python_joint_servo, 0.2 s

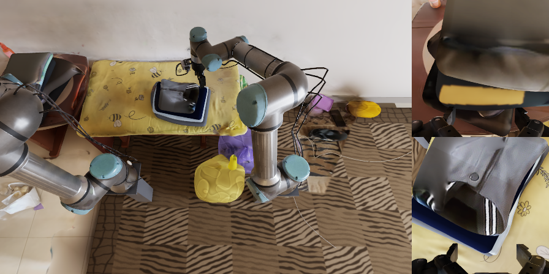R joints 118 -64 87 -113 -90 99, 515 19 203, 1 1 -100, 95 31 1, 88. L joints 145 -79 105 -133 -108 -131, 306 917 261, 41 2 -91, 6 -100 0, 87. Camera -277 -23 1168, 42 0 -91, 1 -100 0
right.servo_j([2.053, -1.116, 1.510, -1.970, -1.569, 1.734])
right.gripper.move(0.088)
left.servo_j([2.528, -1.373, 1.840, -2.313, -1.891, -2.286])
left.gripper.move(0.087)

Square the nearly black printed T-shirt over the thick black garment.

right.gripper.move(0.087)
left.servo_j([2.526, -1.317, 1.760, -2.260, -1.917, -2.190])
